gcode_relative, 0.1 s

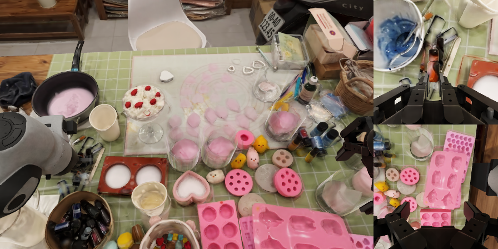R 322 -296 299, -4 -1 -100, -100 -2 4, 85. L 492 278 60, 23 2 -97, 7 -100 0, 15. Camera 186 0 721, 54 -4 -84, -7 -100 0

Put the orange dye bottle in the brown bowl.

T2 G91 G1 X-9.6 Y-5.3 Z8.9 A0.8 B0.8 C1.5 S0.0
